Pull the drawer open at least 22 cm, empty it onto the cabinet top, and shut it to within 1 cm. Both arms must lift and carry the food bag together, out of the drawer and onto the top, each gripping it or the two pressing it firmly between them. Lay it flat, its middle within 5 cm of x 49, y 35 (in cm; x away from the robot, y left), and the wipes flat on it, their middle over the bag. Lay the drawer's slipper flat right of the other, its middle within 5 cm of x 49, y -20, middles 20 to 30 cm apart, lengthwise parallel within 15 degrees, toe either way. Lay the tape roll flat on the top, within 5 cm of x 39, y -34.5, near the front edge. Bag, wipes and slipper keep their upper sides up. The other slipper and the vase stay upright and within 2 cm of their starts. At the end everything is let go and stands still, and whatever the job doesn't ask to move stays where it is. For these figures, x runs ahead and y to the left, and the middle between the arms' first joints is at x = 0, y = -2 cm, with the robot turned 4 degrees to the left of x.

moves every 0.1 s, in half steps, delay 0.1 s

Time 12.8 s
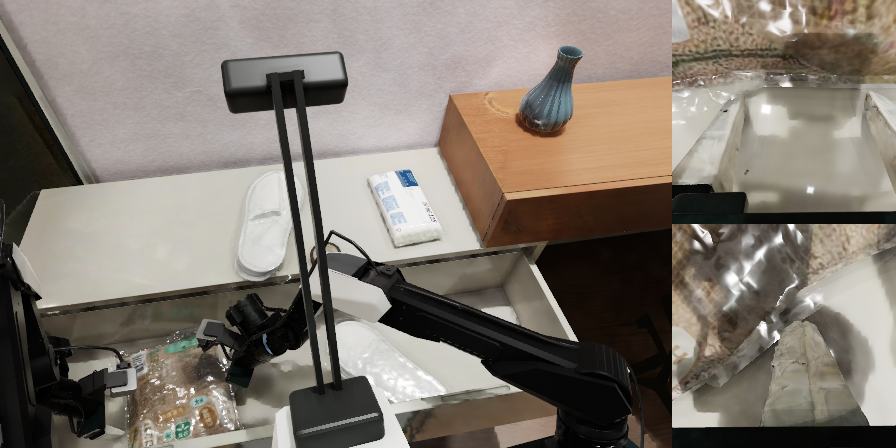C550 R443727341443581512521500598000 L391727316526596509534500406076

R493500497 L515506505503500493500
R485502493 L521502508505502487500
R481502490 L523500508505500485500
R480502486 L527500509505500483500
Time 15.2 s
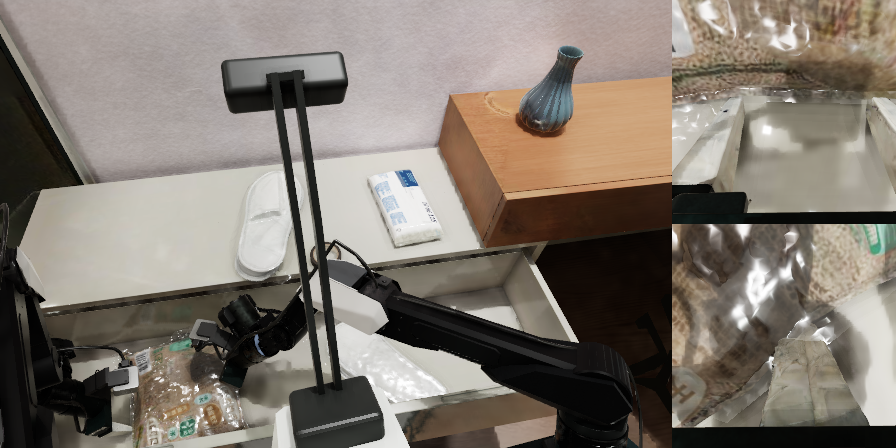C550 R440728342444582514522498597000 L395728318534593512533500406076

R480440490498504508500 L511462516501506494500
R479432492497504507500 L511454516499506494500
R478428490493504507500 L509450516498506491500
R478420490486506508500 L510442514492506490500
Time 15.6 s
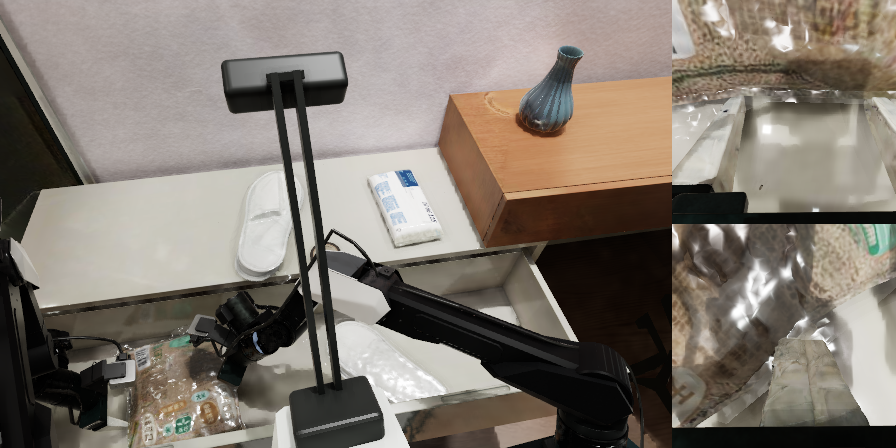C550 R441722341446583514527501596000 L395722319535593508529498404076

R477414492482508507500 L510436514486504487500
R477410494480508506500 L510432514484504487500
R474408495480508506500 L509432516484502487500
R474406495484508509500 L508428512486502489500
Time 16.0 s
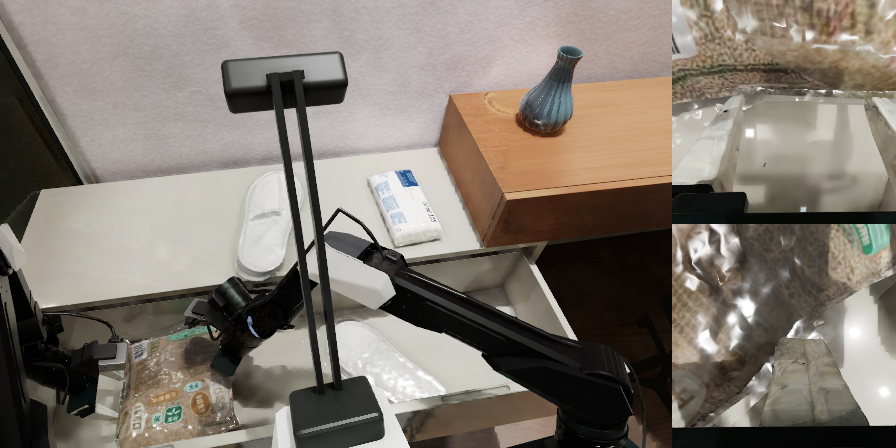C550 R441714341449585509533510594000 L395713319539592498526487404076

R474402495486510510500 L508424510490500490500
R476398487492508511500 L512422502493500493500
R477398483496506511500 L513422496497498493500
R480400476497506514500 L514424489501498494500
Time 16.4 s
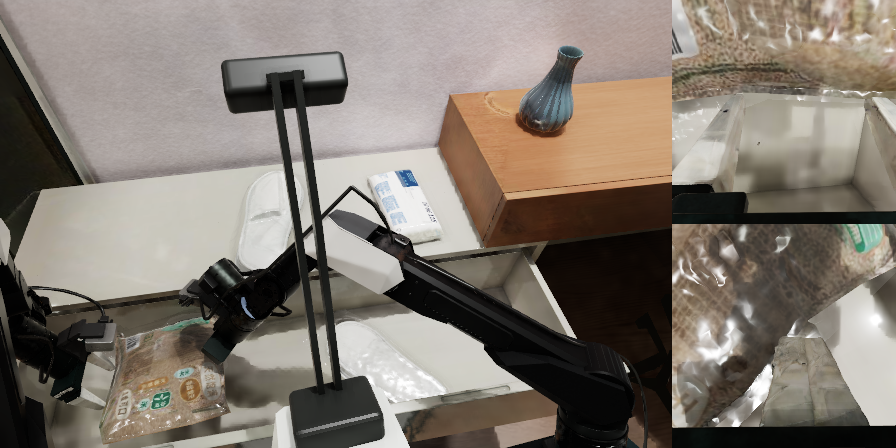C550 R441700340450586505541519589000 L395699320542590489524477405076

R481402470497504514500 L516428483501496494500
R481398474499502516500 L516424483501496494500
R477394479501502516500 L512418488502496492500
R476388487501502518500 L511412496503496493500
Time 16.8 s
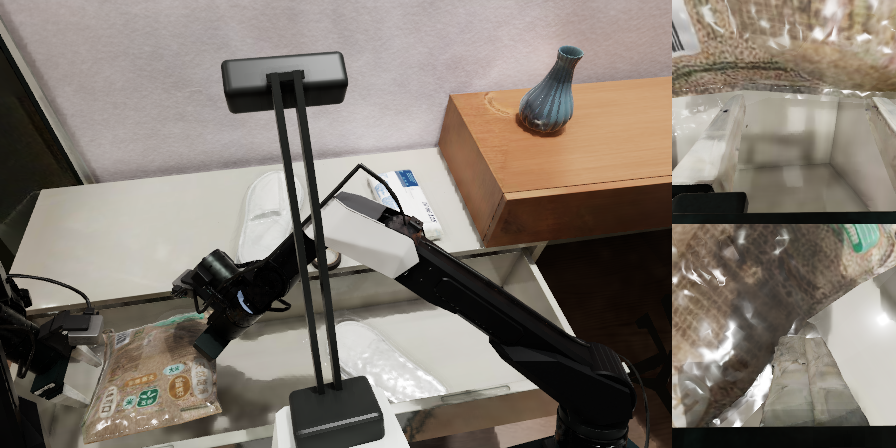C550 R442687336448585505544521587000 L395686316541590488523477405076

R475384491501502518500 L508408500503496494500
R473390501501502518500 L506414511505498495500
R472396507502502519500 L504420519507498495500
R470422531504502521500 L499448549511502496500
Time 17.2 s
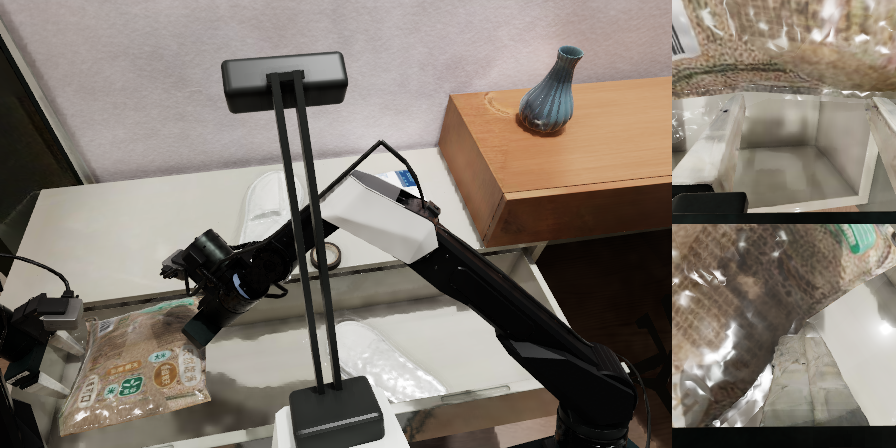C550 R440674336444583507544523587000 L394672315541590488523477405076

R468444549508502522500 L496470573513504496500
R466466569510502522500 L494492595515508497500
R467478575510504520500 L494500603515510495500
R466484579511504518500 L496504605515510495500
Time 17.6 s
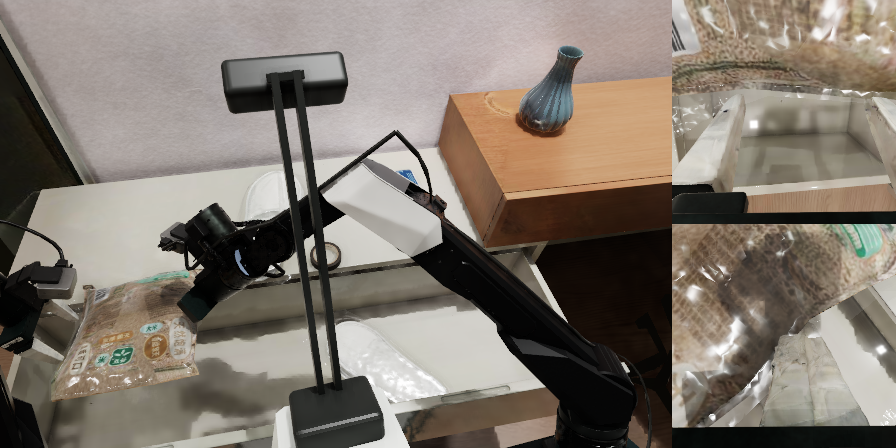C550 R437666347437577513544522587000 L390667329538592494518486403076

R466486579513502517500 L496504605515510495500
R467488577513502517500 L496504605515512495500
R467488575513502517500 L496506605515512495500
R469492565511502514500 L500510594513510494500
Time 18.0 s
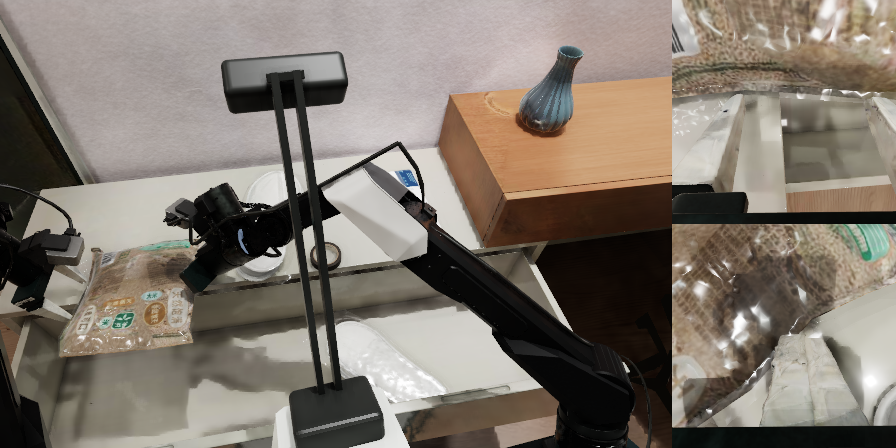C550 R433667363432571521544517588000 L385668349536593500511495401076

R473496556510502512500 L505512580511510494500
R477502532506500511500 L510518553505508493500
R483508515502500509500 L514522531503506493500
R488508500501498506500 L518520512501502494500
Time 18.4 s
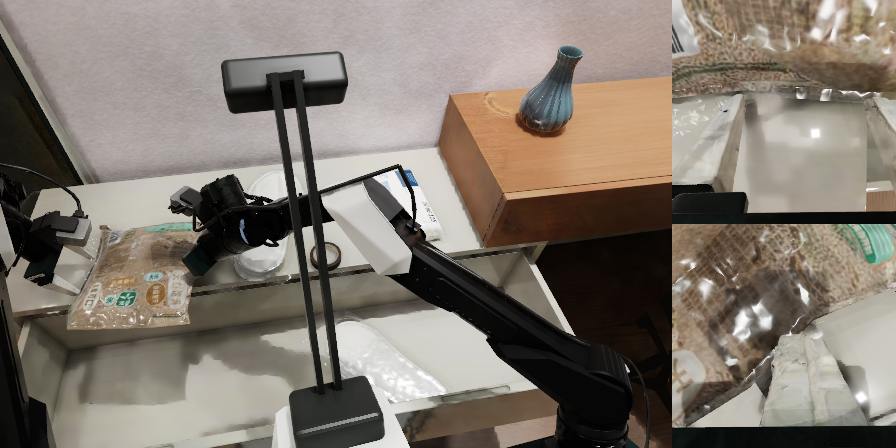C550 R430670372430567525546514588000 L382671362536593503506501400076

R491506496 L519514506501502494500
R493506497499498504500 L520510504499500494500
R494506497 L518510503499500494500
R498504500500500502500 L514508501499500494500
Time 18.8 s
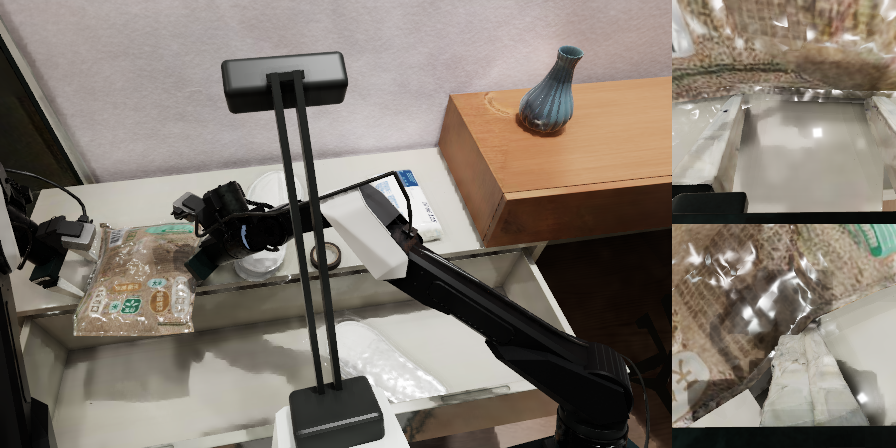C550 R430675373430567525545514588000 L381676363535594503505501400076

R502504502500500500500 L510504502
R511500506 L502504500501500496500
R520498510 L496500499
R530494516 L490500498
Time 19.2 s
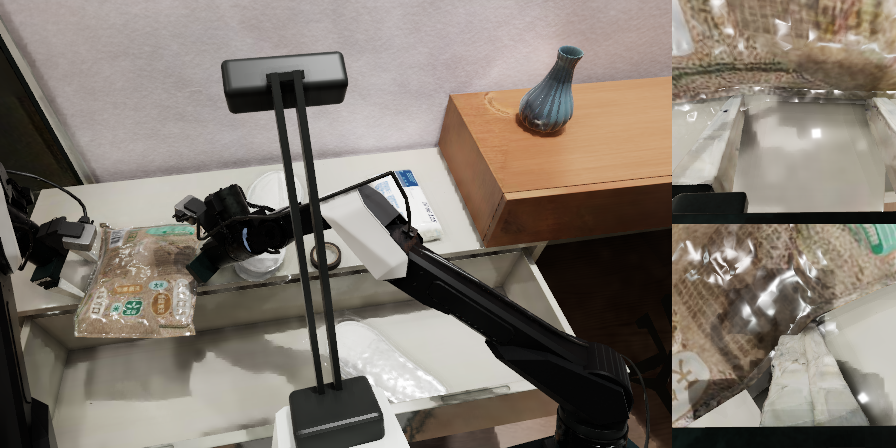C550 R430676373430567525545515588000 L381677363536593503505501400076

R537492521 L484500497
R533494521 L484500497
R527498519 L485500495
R519504516 L491500494
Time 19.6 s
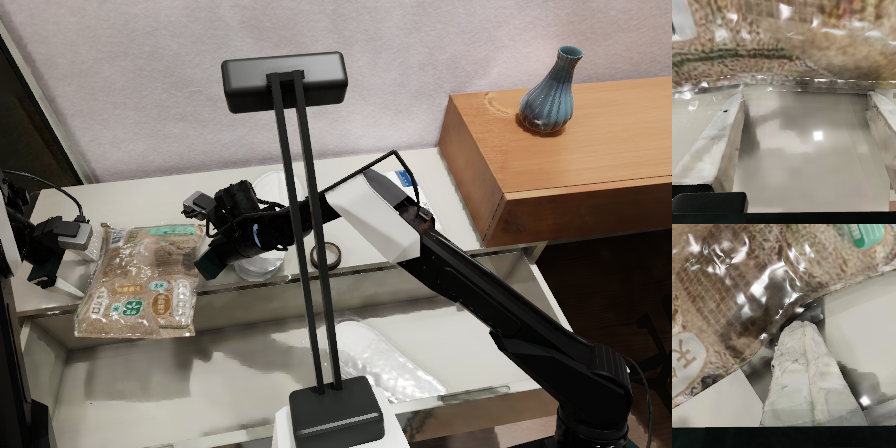C550 R434673373429566524544516588000 L380676363537593503505501400076

R514506513 L495500495
R512506512 L497500495
R510506514 L497500495
R510504514 L499500496
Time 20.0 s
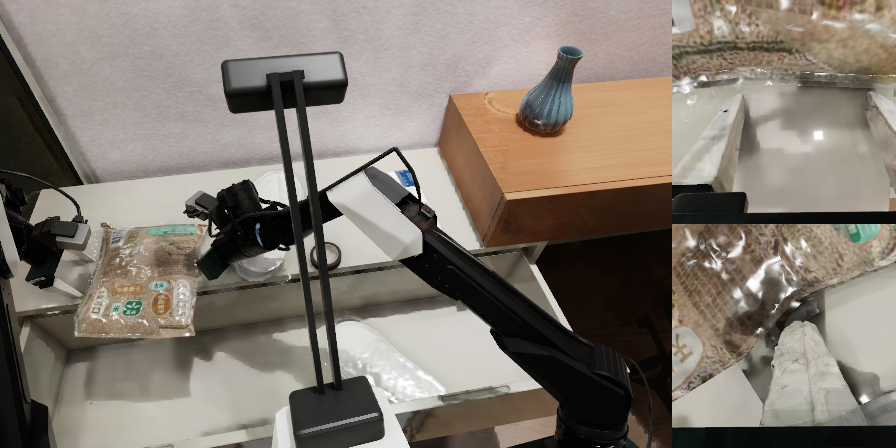C550 R435674373429566524544516588000 L379676363537593503505502400076

R508504512 L499500496
R505502505
hold
hold
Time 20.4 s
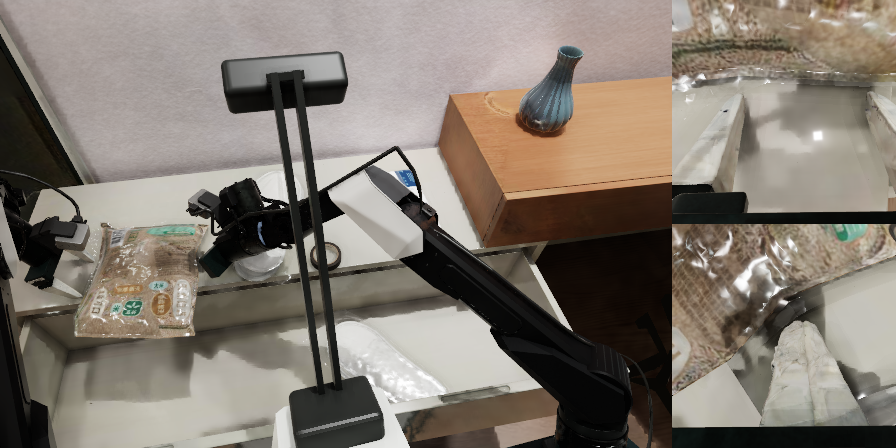C550 R436674374429566525545515588000 L379676363537593503505501400076

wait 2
R509480498 L495480495
R515460495 L492460490
R531424496502504500500 L485444483500488500491
R542400494502506500500 L484436479498478498491
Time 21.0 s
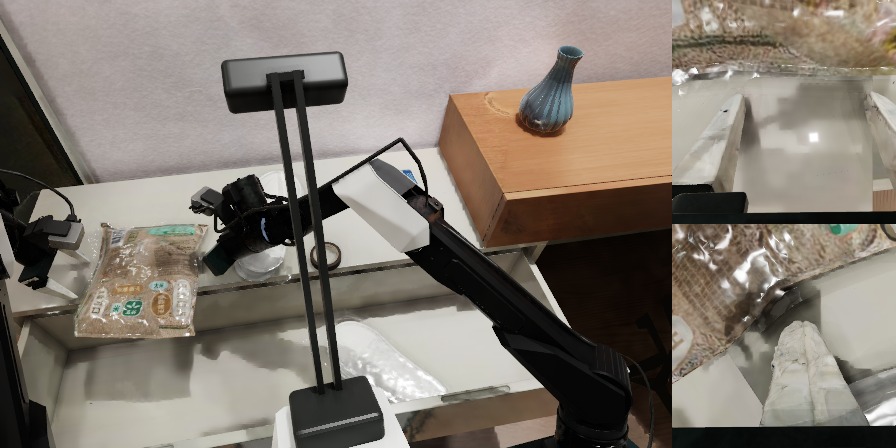C550 R439671374431568525545514588000 L378673361538592502506500400074

R582420510504518501519 L483448470493462493475
R616452532506530501519 L486468465492450490480
R646486544507538495533 L489478461490446490470
R653496550507540495520 L491480460490446488479
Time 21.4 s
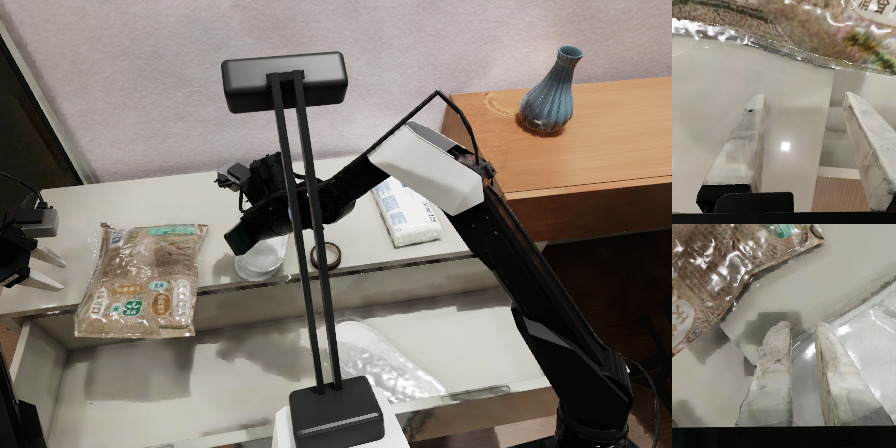C550 R455657378435566537558511581022 L376664355542590510533494406045

R653494550507540497530 L491476462492448488470
R655492552507542497520 L490478459490448488480
R655492552507542495530 L490482468491458492479
R653492552507542495520 L492486476495468495488
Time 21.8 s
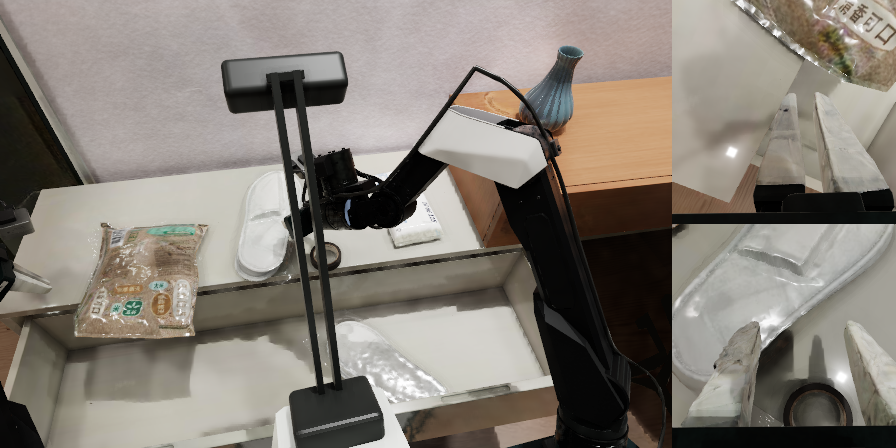C550 R485657388450565557578506562059 L375660348545587519563484424007

R653492552507542495530 L496492489498484498500
R653494552509542498520 L497496495
R638504547507536497518
R625516540505530497509
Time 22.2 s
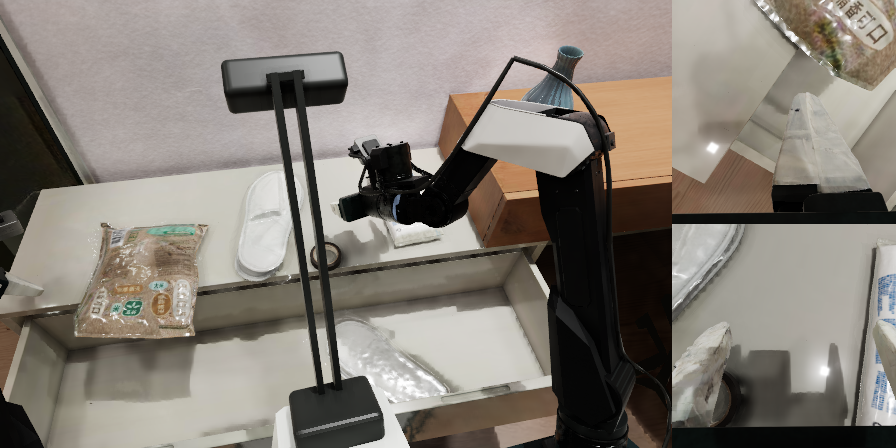C550 R510656397467563570591503541092 L374659346545587522570481431000

R605532535505522497505
R596542531503516496500
R571542522500512498500
R554534515498510498500
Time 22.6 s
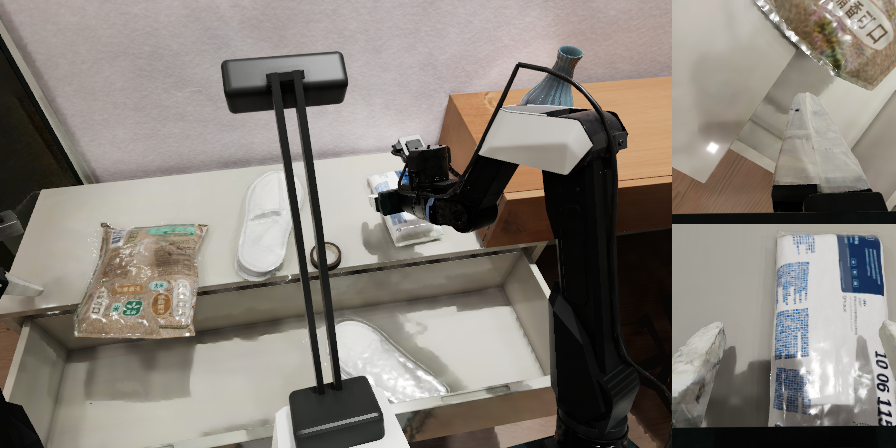C550 R533661405480561577597500525100 L374659346545587522570481431000

R527518507
R510508502
hold
hold
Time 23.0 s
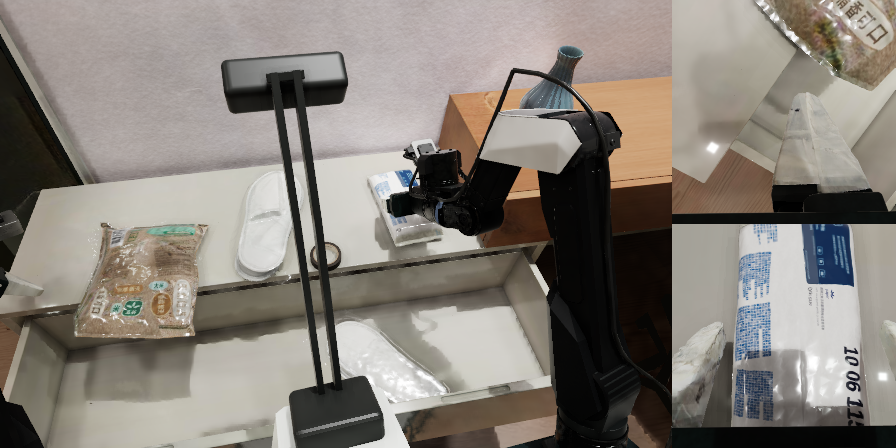C550 R538664406483561577598499522100 L374659346545587523570481432000

hold
R500516500500498502500
R500532498
R503546496
R501552496498496498500
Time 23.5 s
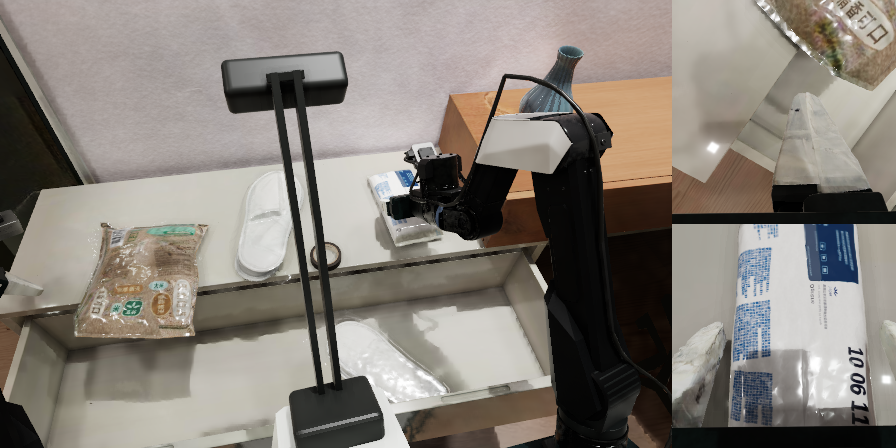C550 R538666406482560578597500523100 L374659346545587523570481432000

R500544498
R502536498
R501530494
R502532490494500499500
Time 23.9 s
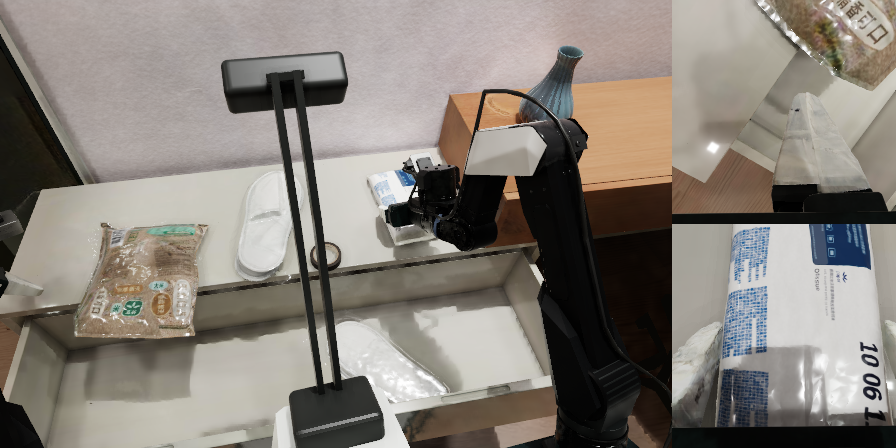C550 R538671407481558579597500524101 L374659346545587523570482432000

R502530488493500497500
R502528488493498497500
R503526486491498496500
R503524486491500496500
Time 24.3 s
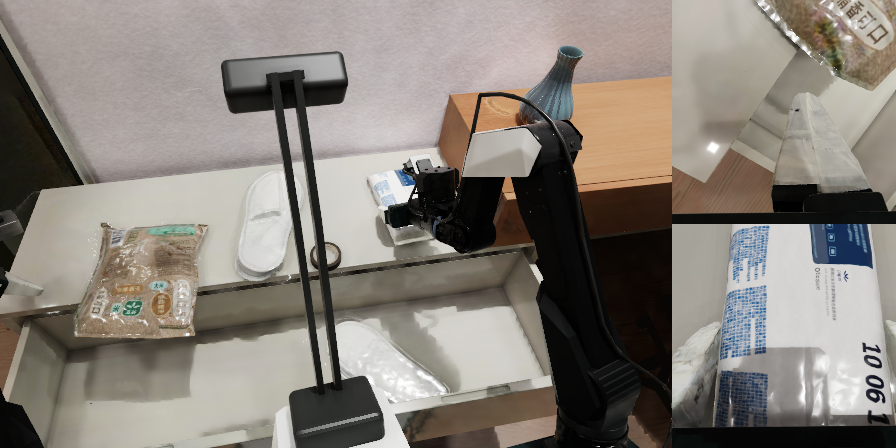C550 R538672408480557579597501524101 L374659346545587523570482432000

R503524486491500496500
R501524486493498497500
R500522488493498497500
R502520488493500497500
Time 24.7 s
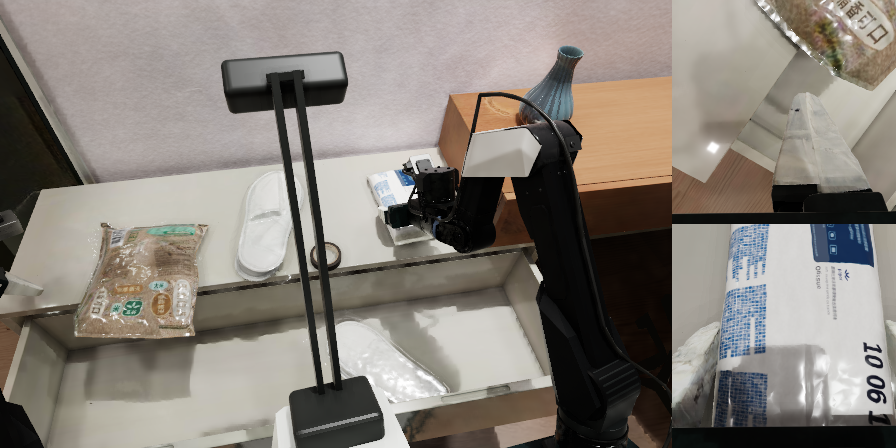C550 R538673408480558579597500524102 L374659346545587523570482432000

R502518488493500497500
R500516490494498497500
R500514490
R502514490
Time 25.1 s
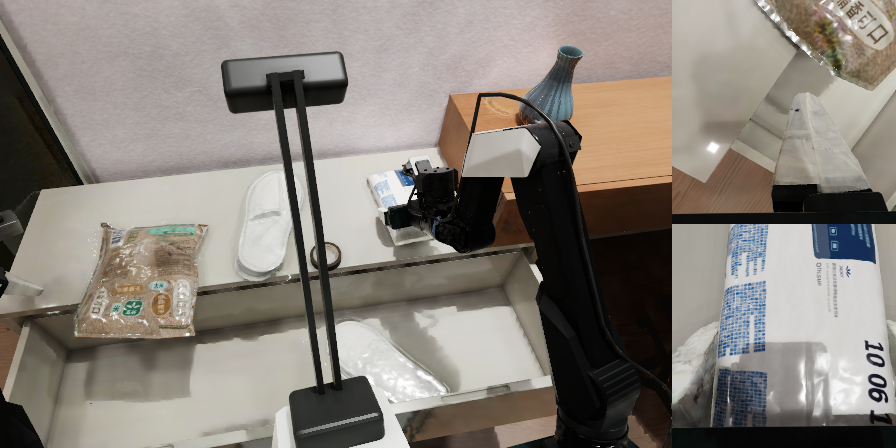C550 R538673407481559579597500524102 L374659346545587523570482432000

R502512492
R502510492
R502510492
R501508494
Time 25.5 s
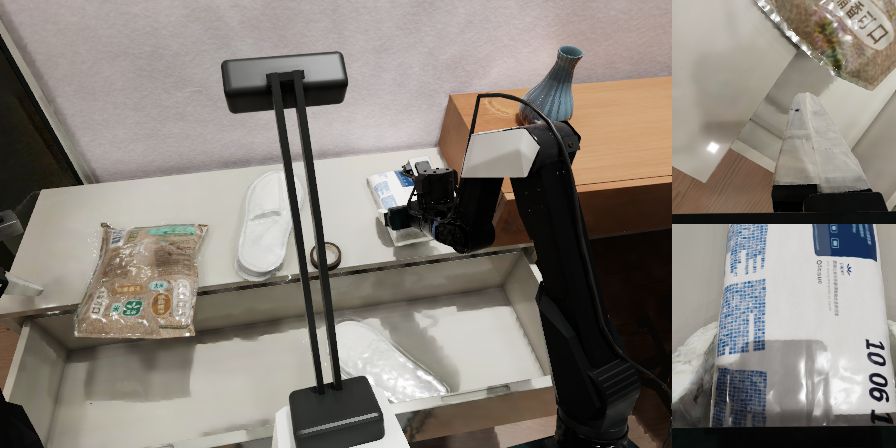C550 R538674407481559578597500524102 L374659346545587523570482432000

R501508494
R501506494
R501504496
R501504496
R501504496
R501504496
R500502498
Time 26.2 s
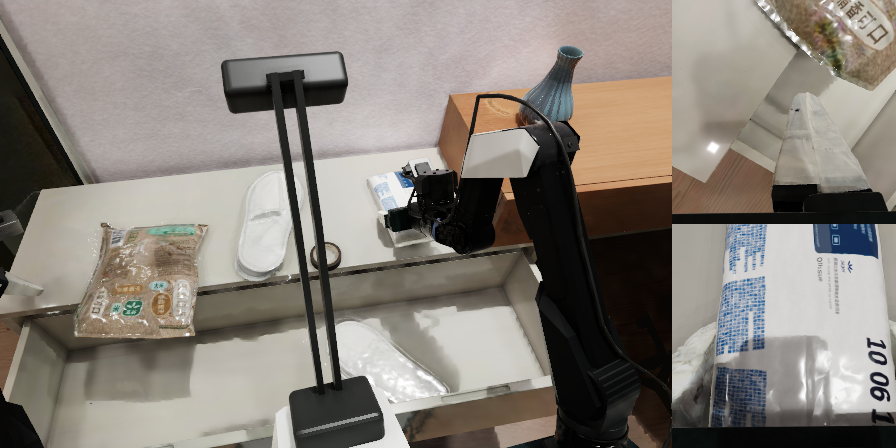C550 R538675407481560577597500524102 L374659346545587523570482432000

hold
hold
hold
R500500500500500500479
R500500500500500500479
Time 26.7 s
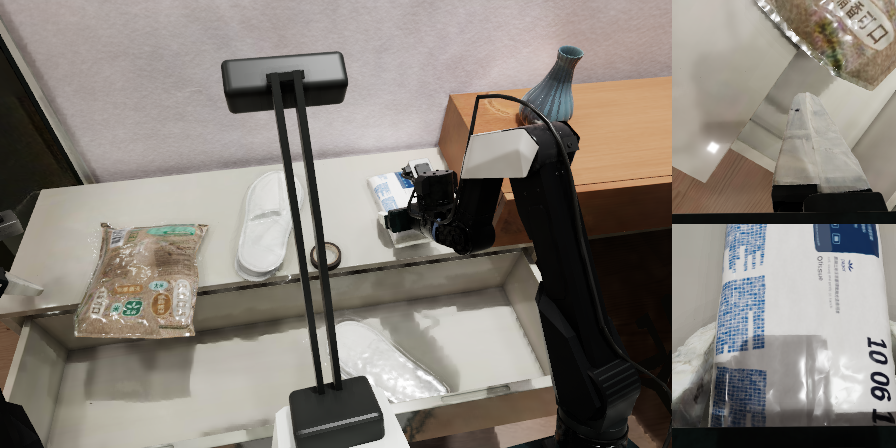C550 R538675406481561577597500524101 L374659346545587523570482432000

R500500500500500500481
R500500500500500500481
R500500500500500500481
R500494500
R500488500
R496458499
R492430500
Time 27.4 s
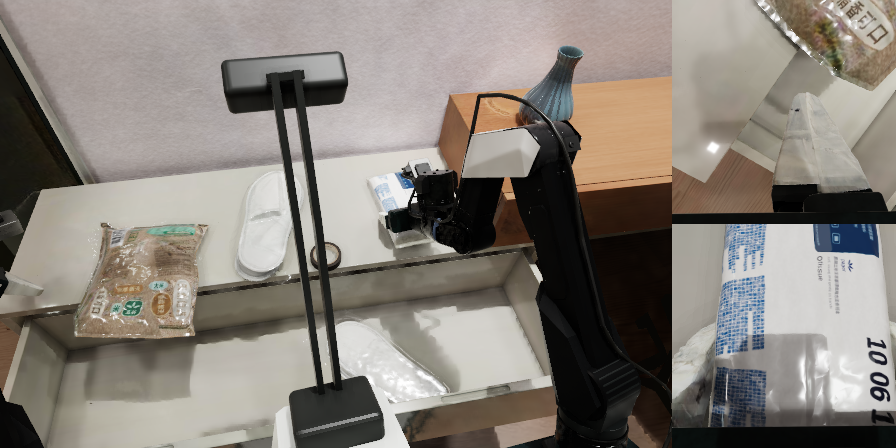C550 R538675405481562576597500524100 L374659346545587523570482432000

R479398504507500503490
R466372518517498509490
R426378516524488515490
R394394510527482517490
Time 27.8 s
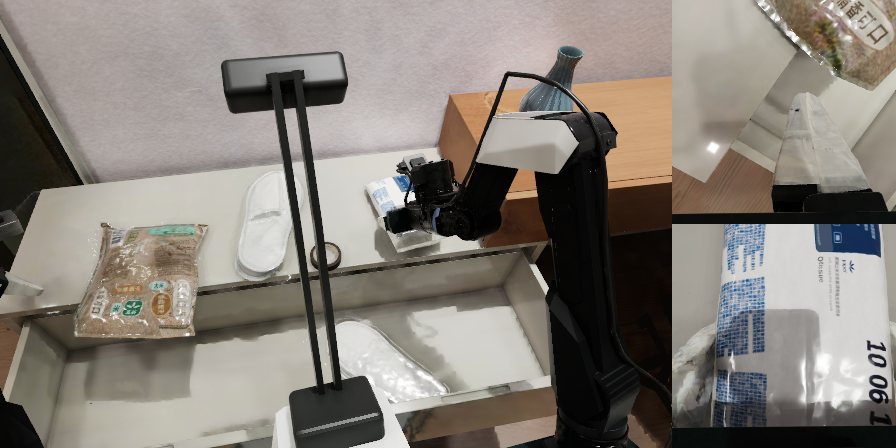C550 R535668399482569570596497528100 L374659346545587523570482432000

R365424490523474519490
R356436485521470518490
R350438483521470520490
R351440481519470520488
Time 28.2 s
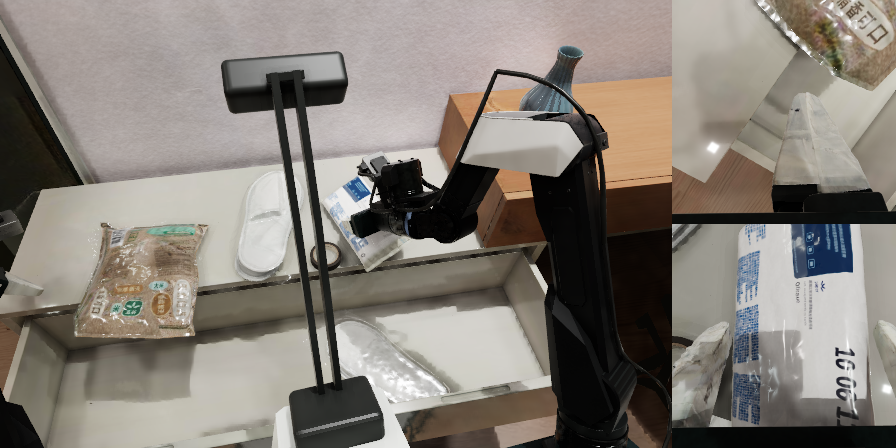C550 R512662392465565567588499547087 L374659346545587523570482432000

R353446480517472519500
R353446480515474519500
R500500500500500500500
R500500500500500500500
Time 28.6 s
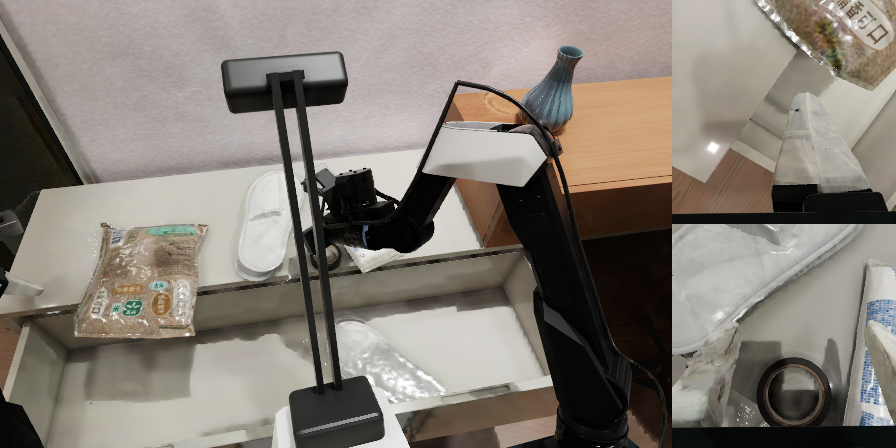C550 R488662383449562559576501565081 L374659346545587523570482432000

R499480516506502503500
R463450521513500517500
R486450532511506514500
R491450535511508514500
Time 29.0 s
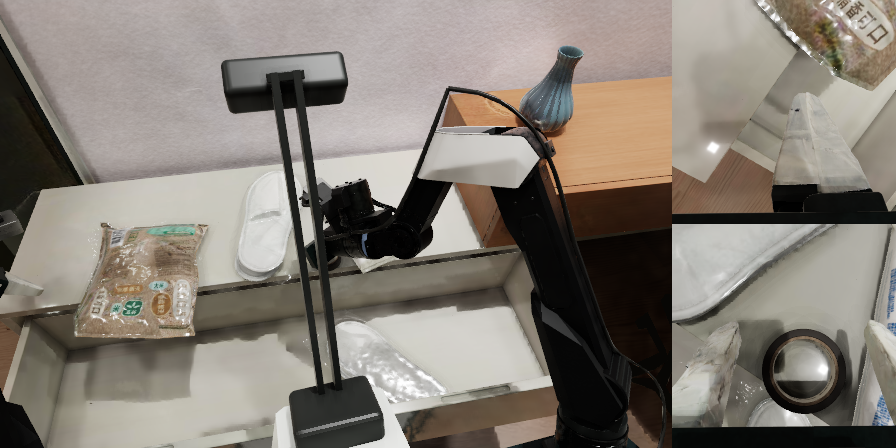C550 R490667380451568555574499567081 L374659346545587523570482432000

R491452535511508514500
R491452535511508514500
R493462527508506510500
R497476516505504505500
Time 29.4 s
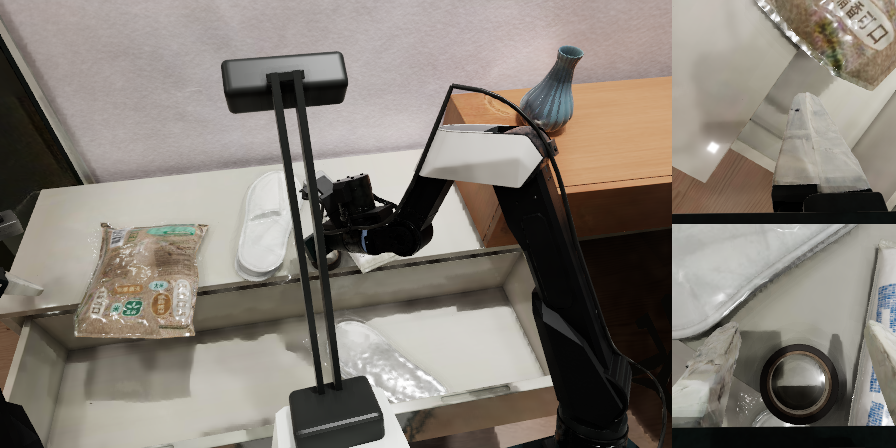C550 R489664383450564558576499566081 L374659346545587523570482432000

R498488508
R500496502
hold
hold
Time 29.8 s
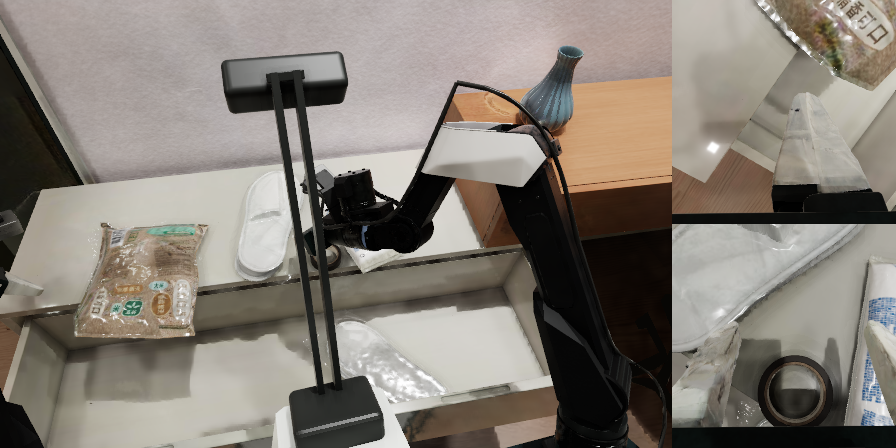C550 R488662384449562560576500565081 L374659346545587523570482432000

hold
hold
R515502505500504500520
R531502510500508500520
R562506518500514500512
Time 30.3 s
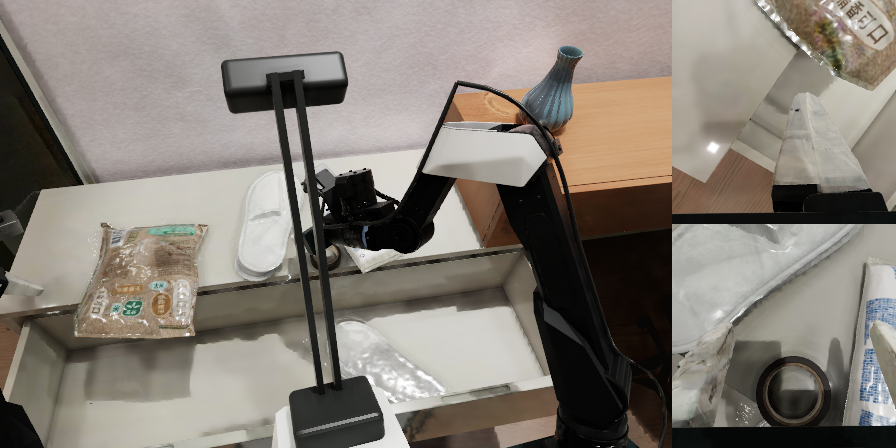C550 R489661384449562560577500564089 L374659346545587523570482432000

R583510526500520500500
R594512528500522500500
R594512528500522500500
R575510521500518498500
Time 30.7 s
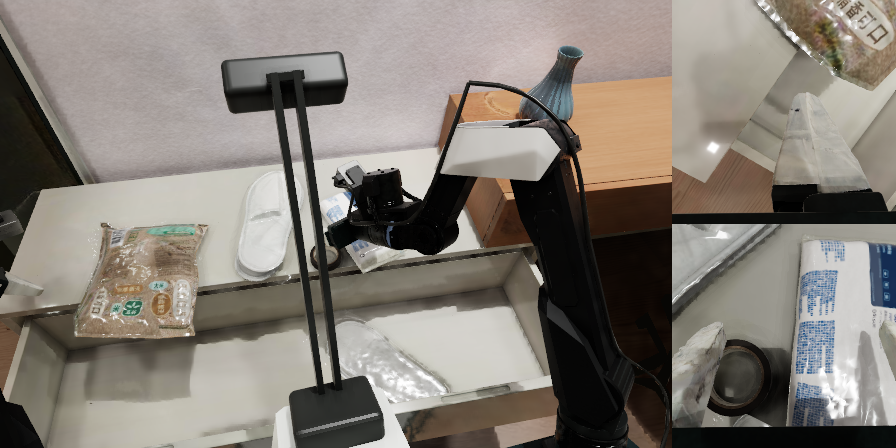C550 R504663389458561567585500553100 L374659346545587523570482432000

R556508515500512498500
R527506505
R512502502
hold
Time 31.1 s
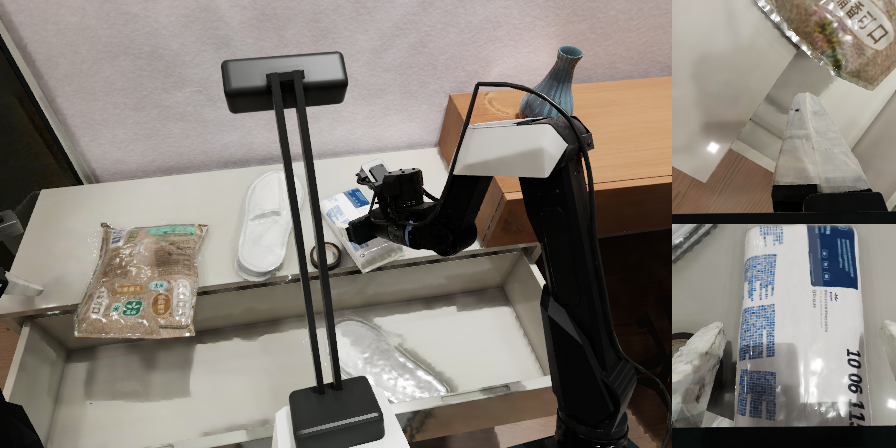C550 R513664392463561570588500547100 L374659346545587523570482432000

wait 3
R502516498
R504530499
R505550497
R505558493
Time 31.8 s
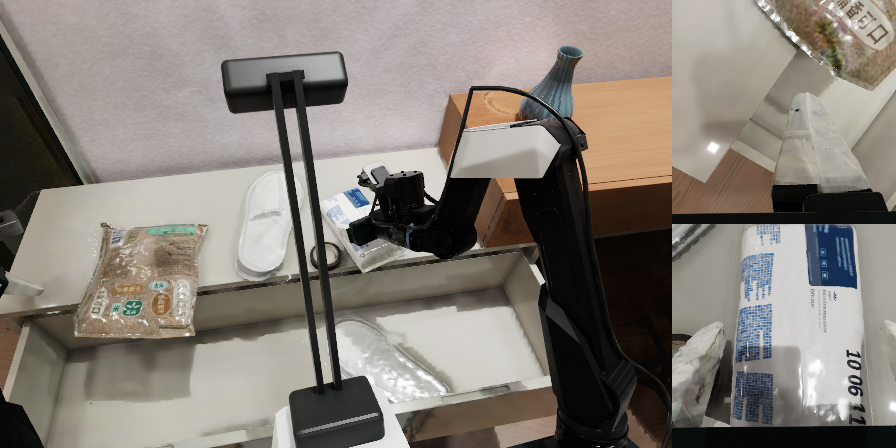C550 R514666392462560571588500547100 L374659346545587523570482432000

R503550494
R503540496
R500528498
R503530494
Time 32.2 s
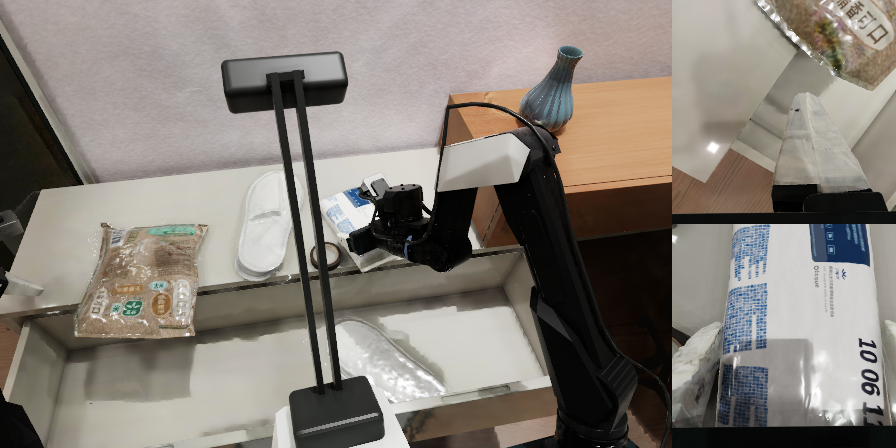C550 R514672393462559571588501547101 L374659346545587523570482432000

R503526493495498495500
R504524491495498495500
R504522491495498495500
R504522491495498495500
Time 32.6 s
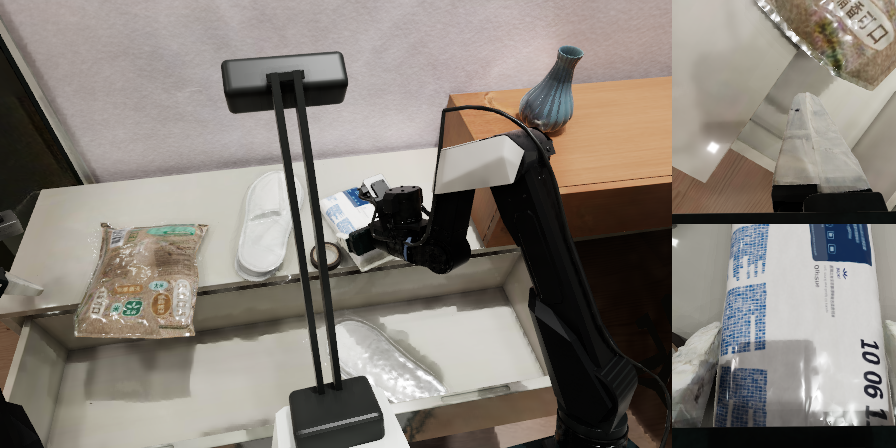C550 R513673393462558572589501546101 L374659346545587523570482432000

R506522491495498495500
R504522491495498495500
R504520491495500495500
R504518491495500495500
R502516490494498497500
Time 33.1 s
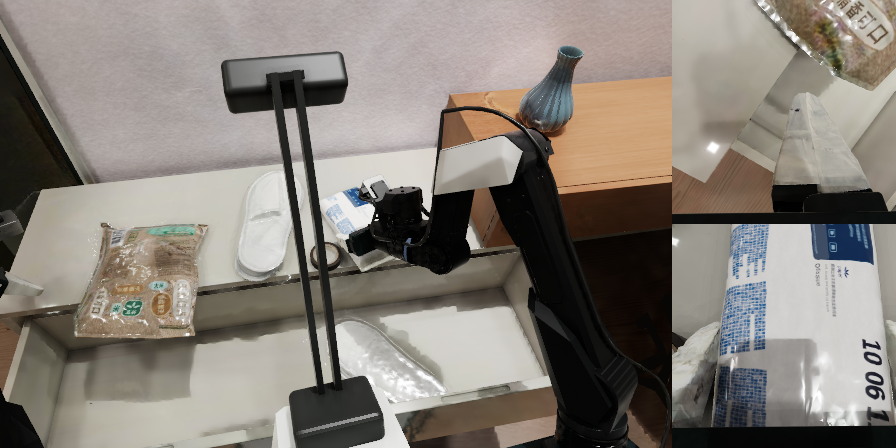C550 R513674393461558572588501547102 L374659346545587523570482432000

R502514490494498497500
R504512491
R503510493
R503510493
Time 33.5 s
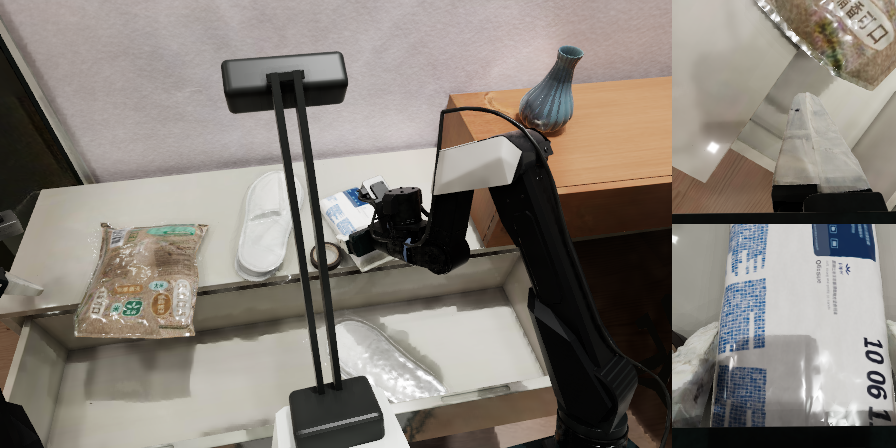C550 R513674393462559571588501547102 L374659346545587523570482432000

R502508492
R501508494
R501506494
R501506494
R501506494
R501504494
R501504496
R501504496
R501504496
R501502496
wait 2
R500504498
R500506498
R500508498496500497500
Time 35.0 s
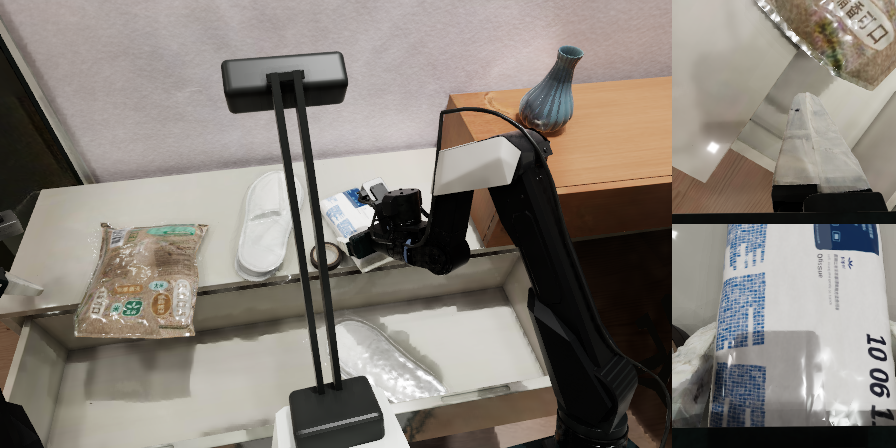C550 R514675392462560570588501547102 L374659346545587523570482432000

R500510498
R500508498
R500508498
R500508498
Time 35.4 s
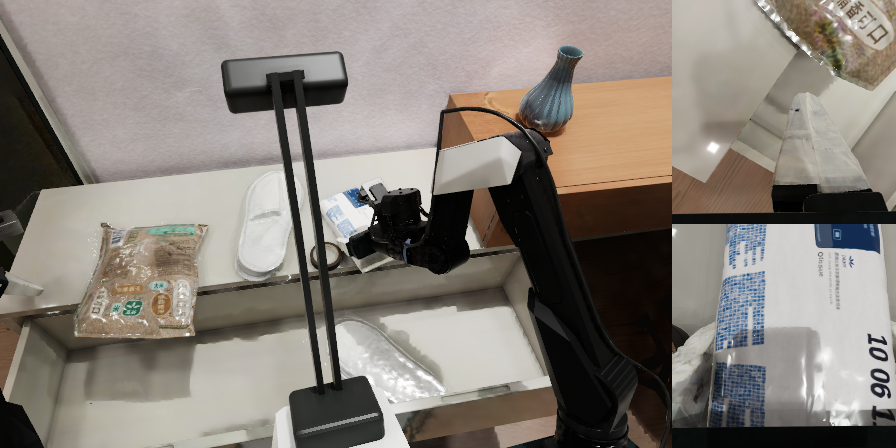C550 R514676392462561570588500547102 L374659346545587523570482432000

R500508498
R500508498
R500506500
R500506500
R500506500
R500506498
R500506498
R500506500
R500506500
R500506498
R500506500
R500506498498500500479
R500506498498500500479
